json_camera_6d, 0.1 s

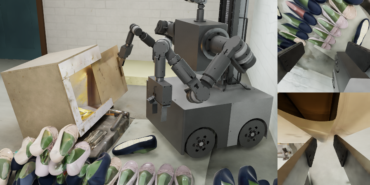R -134 -212 2454, -32 86 40, 31 -31 90, 32. L 90 98 1438, 0 95 33, -36 -30 88, 86. Camera 909, 0 -94 -34
{"right": {"position": [-0.134, -0.212, 2.454], "rotation": [-0.897, -0.411, 0.165, 0.306, -0.306, 0.902], "gripper": 0.032}, "left": {"position": [0.090, 0.098, 1.438], "rotation": [-0.934, 0.117, -0.337, -0.356, -0.304, 0.883], "gripper": 0.086}}

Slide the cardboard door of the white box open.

{"right": {"position": [-0.133, -0.213, 2.456], "rotation": [-0.898, -0.409, 0.164, 0.306, -0.310, 0.900], "gripper": 0.032}, "left": {"position": [0.091, 0.098, 1.438], "rotation": [-0.934, 0.117, -0.337, -0.356, -0.304, 0.883], "gripper": 0.086}}
